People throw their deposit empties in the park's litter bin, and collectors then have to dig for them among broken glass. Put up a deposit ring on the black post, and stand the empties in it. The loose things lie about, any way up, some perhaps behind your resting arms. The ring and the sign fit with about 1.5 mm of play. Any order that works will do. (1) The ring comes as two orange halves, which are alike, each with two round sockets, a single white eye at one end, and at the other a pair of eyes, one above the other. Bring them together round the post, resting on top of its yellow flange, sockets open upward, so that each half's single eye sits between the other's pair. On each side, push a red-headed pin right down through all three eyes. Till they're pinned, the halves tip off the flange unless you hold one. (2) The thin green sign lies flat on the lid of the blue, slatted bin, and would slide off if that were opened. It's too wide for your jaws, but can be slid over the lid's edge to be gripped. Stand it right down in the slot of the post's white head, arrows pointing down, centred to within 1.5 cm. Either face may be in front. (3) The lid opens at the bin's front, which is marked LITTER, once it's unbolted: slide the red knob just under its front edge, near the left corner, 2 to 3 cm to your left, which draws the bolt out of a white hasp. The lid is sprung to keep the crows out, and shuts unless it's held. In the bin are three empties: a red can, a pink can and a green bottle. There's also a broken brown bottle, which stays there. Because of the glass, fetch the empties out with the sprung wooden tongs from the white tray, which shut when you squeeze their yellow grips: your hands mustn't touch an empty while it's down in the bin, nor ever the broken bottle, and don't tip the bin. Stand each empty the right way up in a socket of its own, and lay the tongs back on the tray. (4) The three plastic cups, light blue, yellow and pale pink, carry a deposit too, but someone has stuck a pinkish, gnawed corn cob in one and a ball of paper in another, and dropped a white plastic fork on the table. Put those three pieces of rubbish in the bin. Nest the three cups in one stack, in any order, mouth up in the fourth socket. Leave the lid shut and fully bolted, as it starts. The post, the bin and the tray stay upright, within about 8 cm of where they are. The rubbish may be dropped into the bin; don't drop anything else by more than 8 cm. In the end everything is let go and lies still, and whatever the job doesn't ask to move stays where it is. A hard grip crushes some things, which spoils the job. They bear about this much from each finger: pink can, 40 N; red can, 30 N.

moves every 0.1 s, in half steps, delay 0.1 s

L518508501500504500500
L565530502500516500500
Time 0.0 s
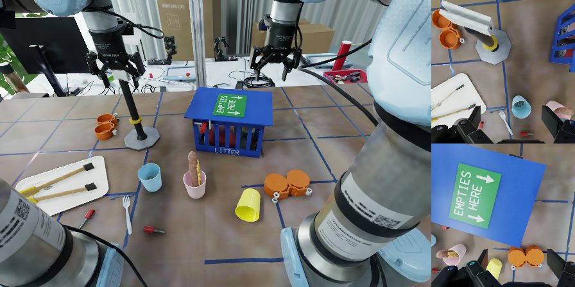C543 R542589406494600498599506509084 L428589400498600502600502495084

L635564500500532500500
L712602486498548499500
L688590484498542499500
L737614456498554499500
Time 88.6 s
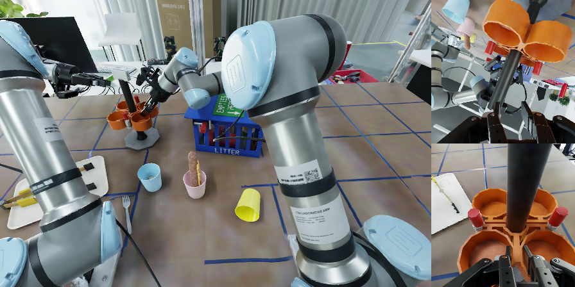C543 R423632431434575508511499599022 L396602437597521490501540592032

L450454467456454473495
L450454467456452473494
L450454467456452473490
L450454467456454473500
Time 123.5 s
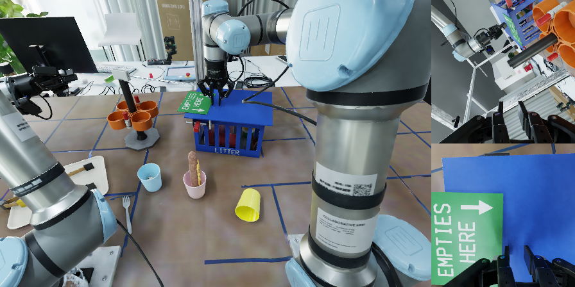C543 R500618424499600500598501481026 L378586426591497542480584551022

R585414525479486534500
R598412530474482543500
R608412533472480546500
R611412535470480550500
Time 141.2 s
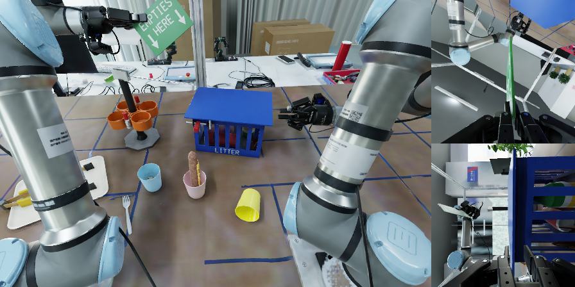C543 R556621411400500510500600500026 L447546429600502493506542591004

L312568516586564571497
L312574528574554573497
L323570534560544568497
L347558536547532559497
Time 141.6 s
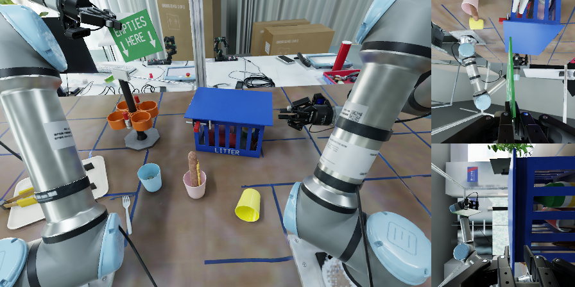C543 R556621411400500510500600500026 L426552430589535472526510596004

L382544530535522545497
L423528523523514529497
L455518516514508517497
L476510510507504508497
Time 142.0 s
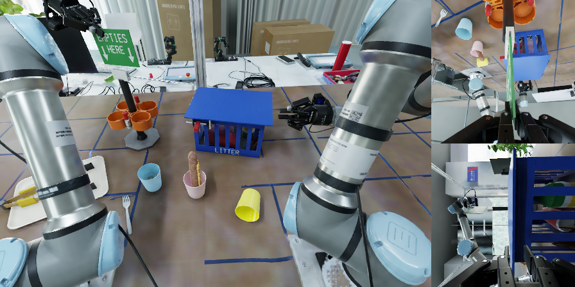C543 R556621411400500510500600500026 L411558433577557470536501593004

L489506508
L495504504
L498504503
L498502503
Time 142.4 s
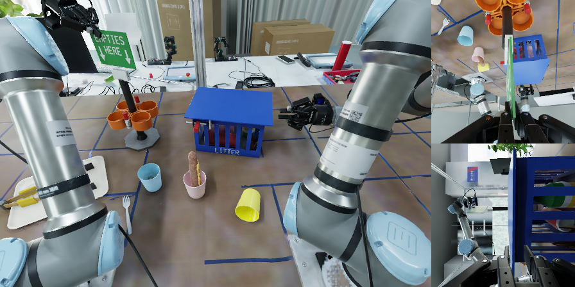C543 R556621411400500510500600500026 L409558434575559471537500593004

L499502502
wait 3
L500504500
L500510500
L500514500
L501516498
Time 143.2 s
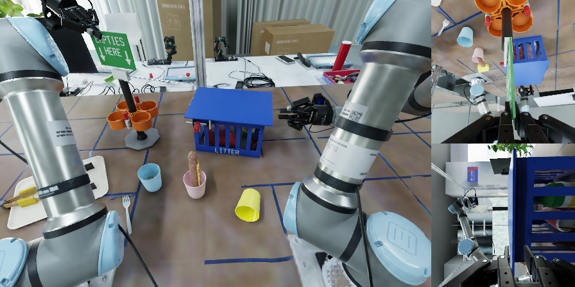C543 R556621411400500510500600500026 L408560435575559471537500593004

L501512498
L501512498
L501512498
L501512498
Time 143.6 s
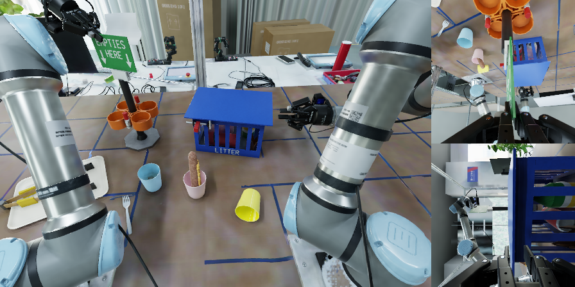C543 R556621411400500510500600500026 L408562435575559471537500593004

L501512498
L501510498
L501510498
L501508498
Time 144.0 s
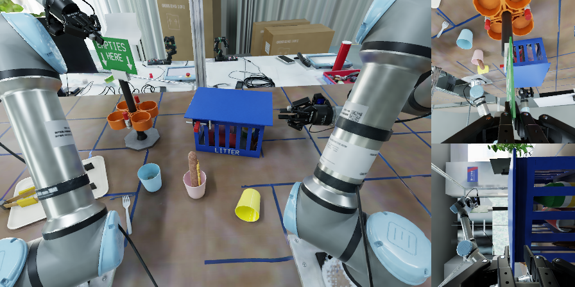C543 R556621411400500510500600500026 L408564435575559471537500593004

L501508498
L501506498
L501506498
L501506498
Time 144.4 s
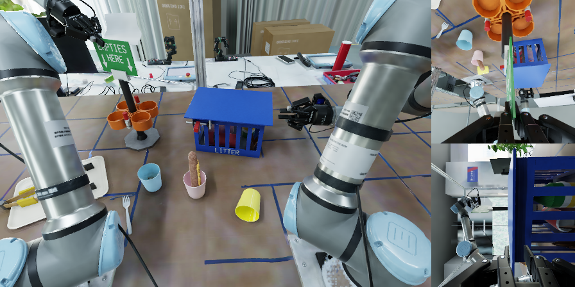C543 R556621411400500510500600500026 L408565435575559471537500593004

L501504498
L501504498
L501504498
L501504498
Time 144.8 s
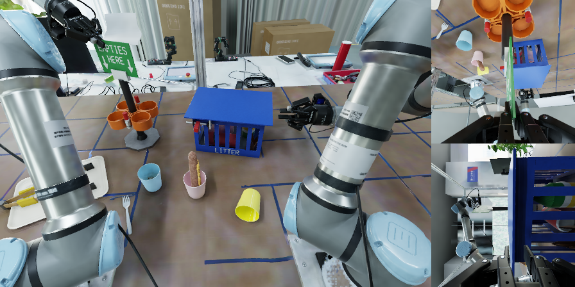C543 R556621411400500510500600500026 L408566435575559471537500593004

L501504498
L501504498
L501504498
L501504498
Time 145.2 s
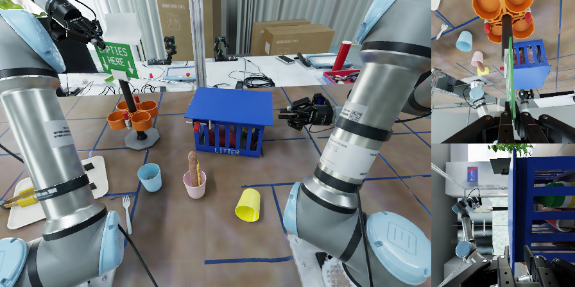C543 R556621411400500510500600500026 L408567435575559471537500593004

hold
hold
hold
hold
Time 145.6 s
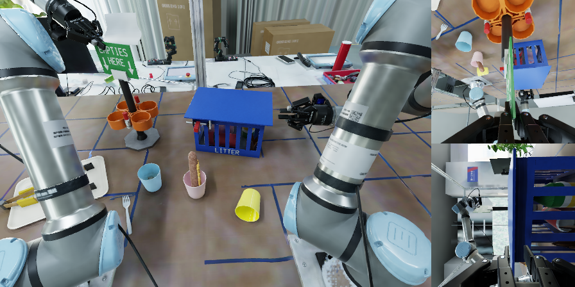C543 R556621411400500510500600500026 L408568434575559471537500593004

hold
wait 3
L500500500500500500521
L500500500500500500521
L500500500500500500521
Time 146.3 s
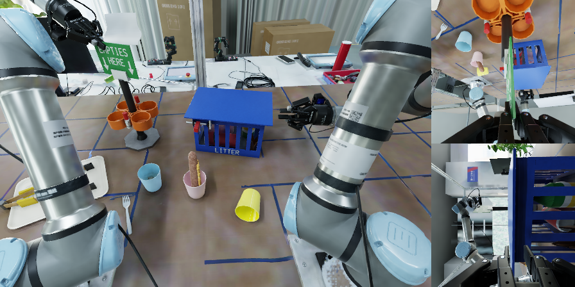C543 R556621411400500510500600500026 L408568434575559471536500593004

L500500500500500500521
L500500500500500500514
hold
hold
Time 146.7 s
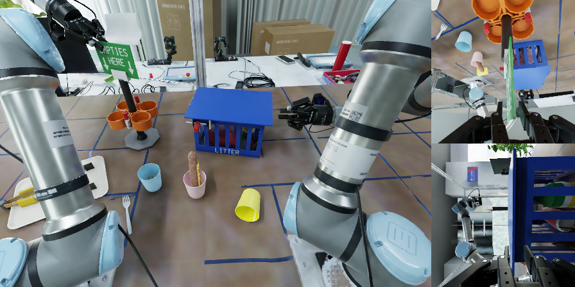C543 R556621411400500510500600500026 L408568435575559471536500593025

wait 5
L500484500
L500466500
L494442485495492502505
L488424473491486504505
L480422457484478507538
L476424445481472510538
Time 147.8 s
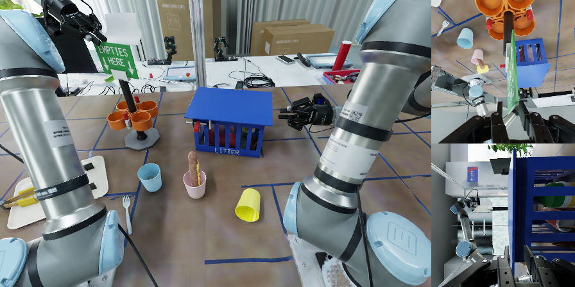C543 R556621411400500510500600500026 L408562433575559472534502594026

L476434445481472510540
L478448449483474509539
L485464462454454518530
L491476475426436525515
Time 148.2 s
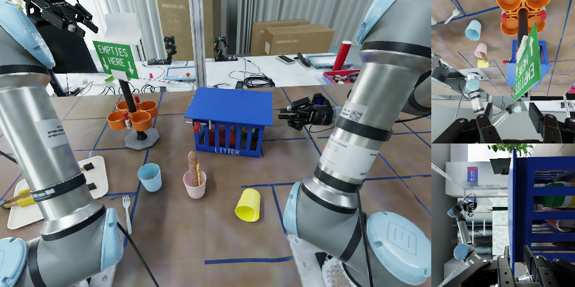C543 R556621411400500510500600500026 L405555427576560475523511597059

L494486485399416533500
L498492492381404537500
L500494496373396539500
L499496497367394540500
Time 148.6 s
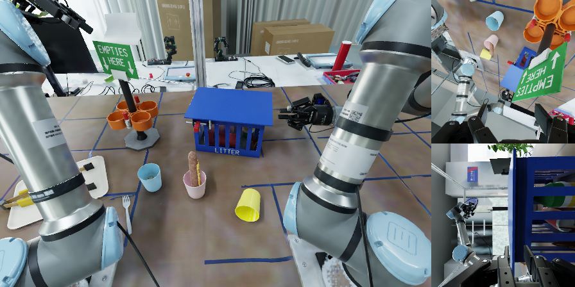C543 R556621411400500510500600500026 L404553425576560477490547588069

L501496498366392542500
L501496498365390541500
L501496498395416533500
L501496498426440523500
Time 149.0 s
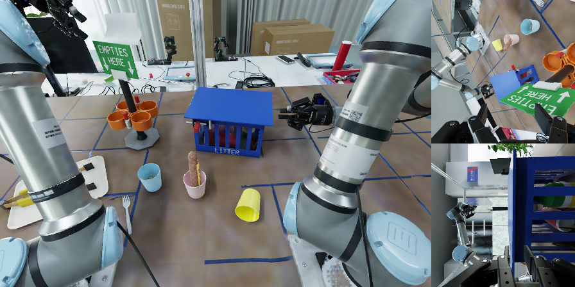C543 R556621411400500510500600500026 L404553425576561477450577539069

L501496498455464514500
L501496498477482508500
L501498498489492503500
hold
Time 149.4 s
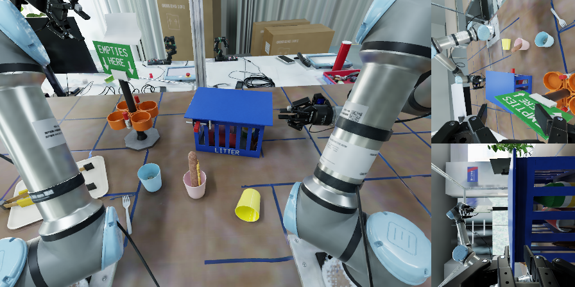C543 R556621411400500510500600500026 L404552425576561477440579509069

L494502499497496501500
L477514501495492502500
L450534504491484504500
L416556503484474507500
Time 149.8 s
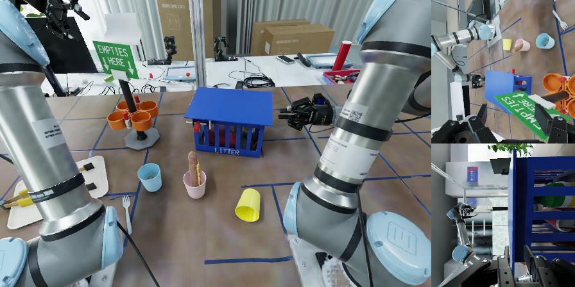C543 R556621411400500510500600500026 L403553425576560477439579506069

L383582501476462510500
L350608494470450513500
L323632481463440514500
L301656462455430514500
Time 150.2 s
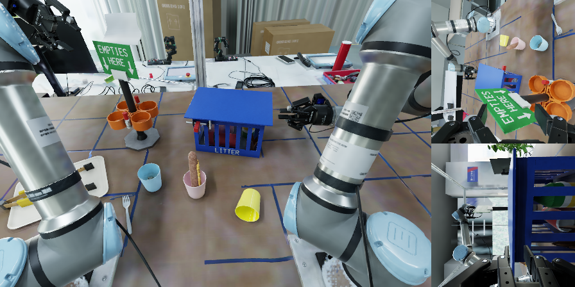C543 R556621411400500510500600500026 L390562425577561483436576489069

L343626465465444510500
L336640445460438510500
L332656424456432510500
L319680397449422508500
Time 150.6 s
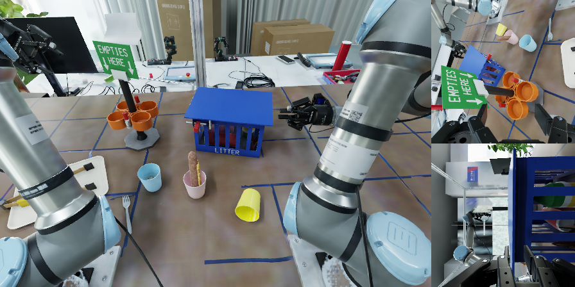C543 R556621411400500510500600500026 L371577422577563491439570463069

L357646411459436507500
L360660390456430505500
L371670370452426503500
L375688343446416502500
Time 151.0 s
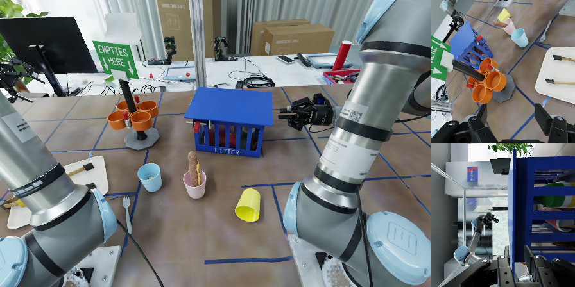C543 R556621411400500510500600500026 L349599410576565503454556431069

L406650369458432502500
L421656355454428500500
L439658347454426497500
L454666332450420495500
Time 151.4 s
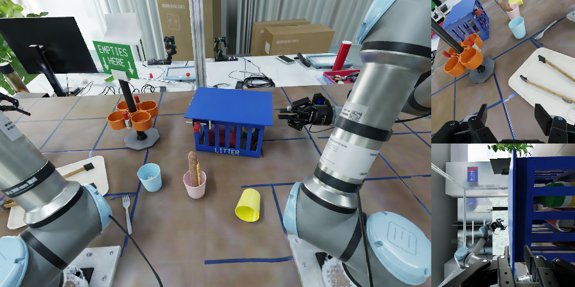C543 R556621411400500510500600500026 L336619393573567513479540411069

L471668326448418494500
L490658329451418493500
L507644344455424491500
L520624362461432492500
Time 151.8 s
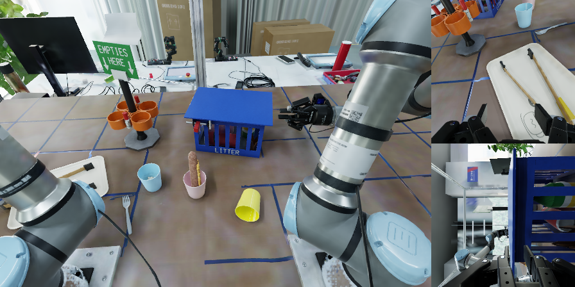C543 R556621411400500510500600500026 L331637375569569521508522403069

L528602385465440492500
L528580408473452494500
L524556436481466496500
L516536459488478498500
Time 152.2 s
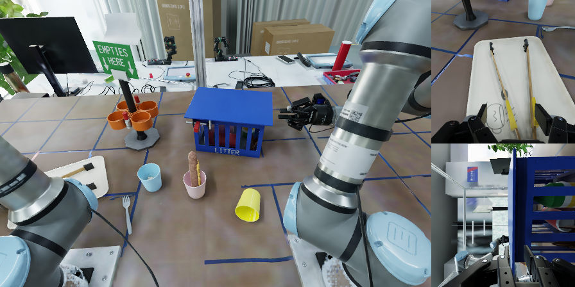C543 R556621411400500510500600500026 L334652358564571529538504407069

L510520478494488499500
L504510489498494499500
L503504495
hold
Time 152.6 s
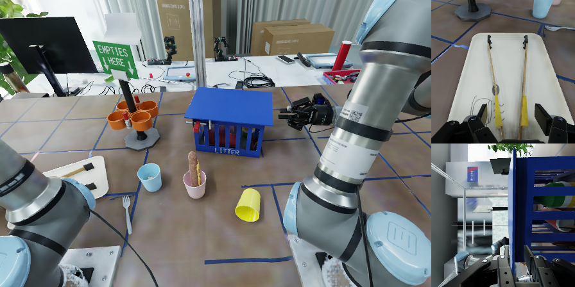C543 R556621411400500510500600500026 L336656354563571531544500410069

hold
hold
hold
hold
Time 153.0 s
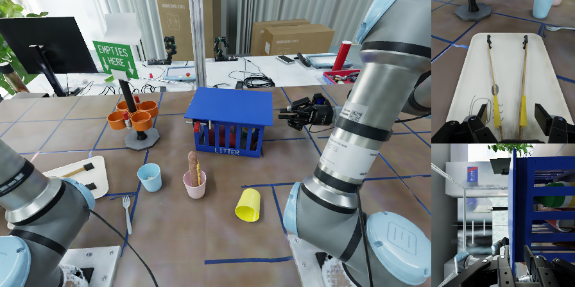C543 R556621411400500510500600500026 L336656354563571531545500411069

hold
L502508501
L503514502
L505518503
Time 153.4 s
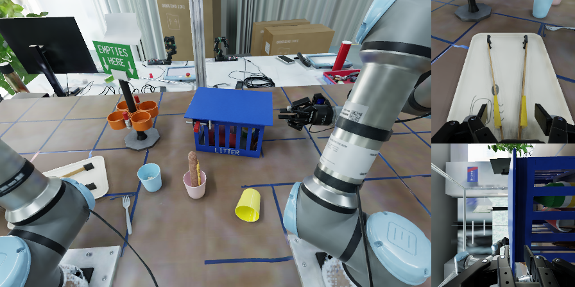C543 R556621411400500510500600500026 L336656354563571532545500410069

L507522504
L510524503
L510524503
L510522503
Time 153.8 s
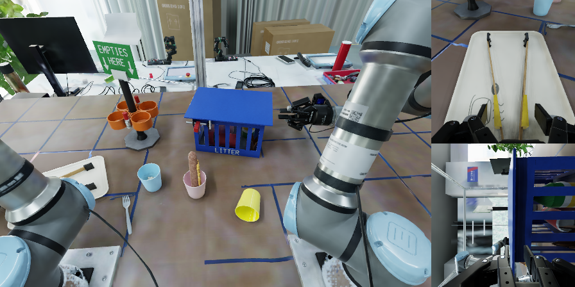C543 R556621411400500510500600500026 L336658354562571532545501410069

L508520502
L507518504
L507518504
L507516504
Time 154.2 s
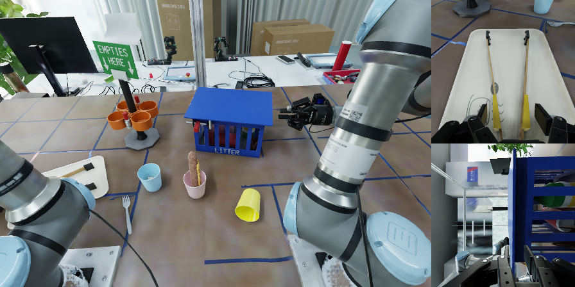C543 R556621411400500510500600500026 L337660355562571532545501410069

L505516503
L506514501
L506512501
L506510501
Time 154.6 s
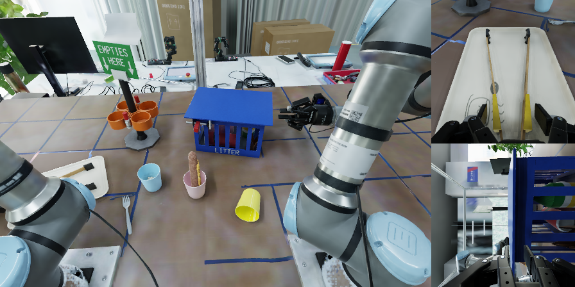C543 R556621411400500510500600500026 L337662355562571532545501410069

L505510503
L503510502
L503510502
L503510502
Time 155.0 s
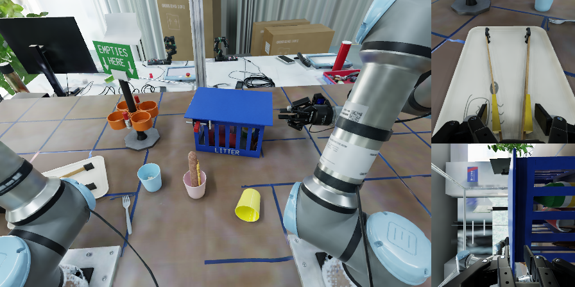C543 R556621411400500510500600500026 L338663355562571532545501410069

L504510500
L504510500
L506510501
L506510501
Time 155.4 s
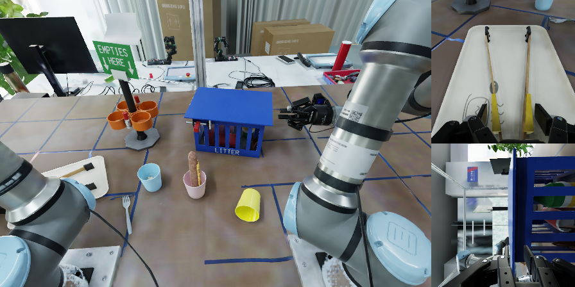C543 R556621411400500510500600500026 L338664355562571532545501410069

L505510503
L503508502
L503506502
L502504501498500499460
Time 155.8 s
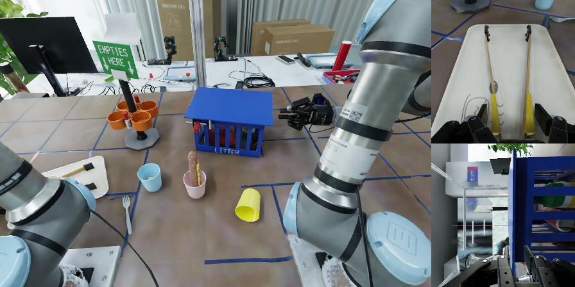C543 R556621411400500510500600500026 L338665355562571532545501410069

L502504501498500499460
L502502501498500499460
hold
L500500500500500500460
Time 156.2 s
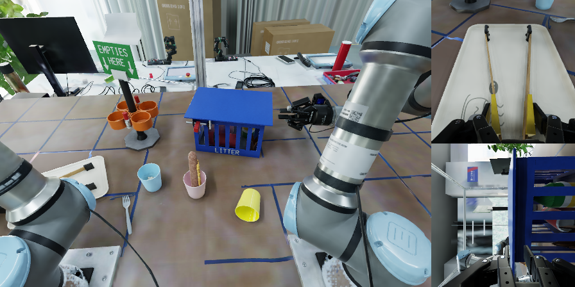C543 R556621411400500510500600500026 L339665356563571531545500411053

L500500500500500500460
L499500497500500500466
L499500497500500500468
L499500497500500500468
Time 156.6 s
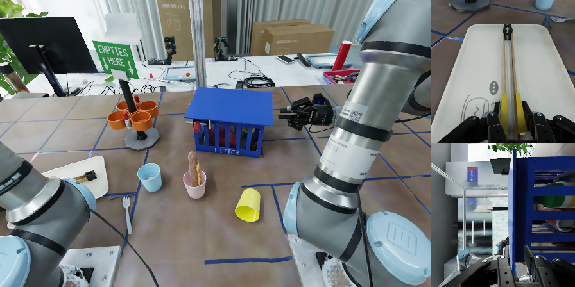C543 R556621411400500510500600500026 L339665356563571531545500411033

L501500498500500500468
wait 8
R490500501
R483500502
R474500501
R469498501
R465498501502500501494
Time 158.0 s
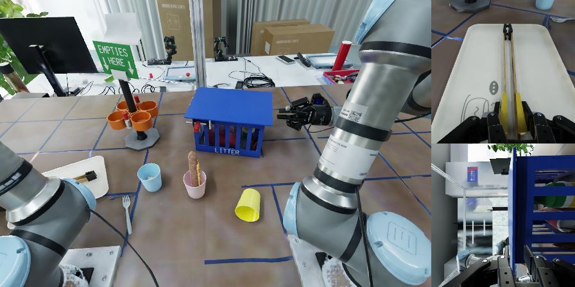C543 R554621411400500510500600500026 L339665356563571531545500411032

R465498501502500501494
R464498503502500501487
R464498503500500500487
R474494501496500503492
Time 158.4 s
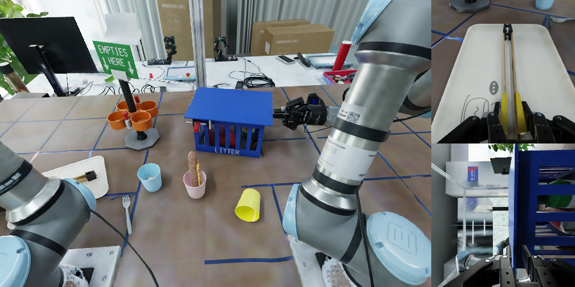C543 R550620411400500510500600500021 L339665356563571531545500411032

R481488501492500502493
R490480501485500503500
R495470502477502503500
R497458505469502506500
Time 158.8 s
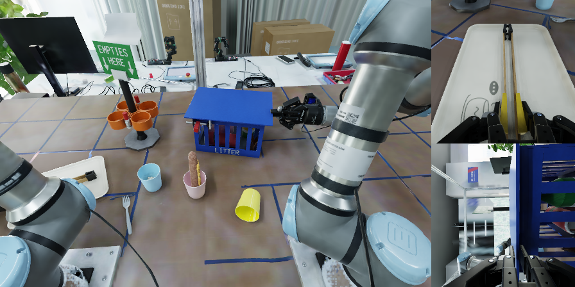C543 R547619411400499510499600497013 L339665356563571531545500411032

R500448509462502506500
R502440513457502508500
R502434517451502509500
R503432523447502509500
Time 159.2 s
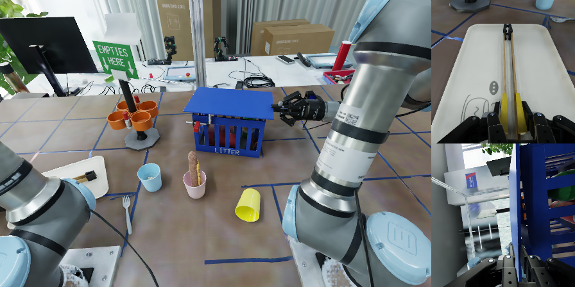C543 R547614412401498511496598482014 L339665356563571531545500411032

R504430525445502508500
R504430530445502508500
R507430533443502507500
R506432538443502507500
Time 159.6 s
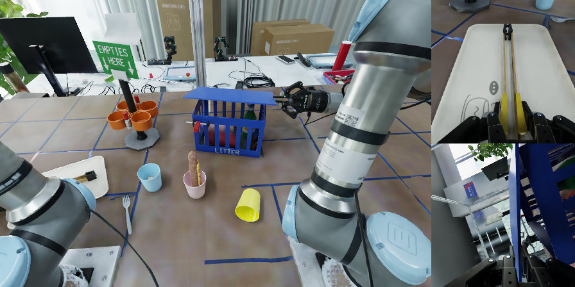C543 R548606415401497512492592461014 L339665356563571531545500411032

R507434541443502507500
R507438545443502507500
R508440548443502507500
R510444552443502507500
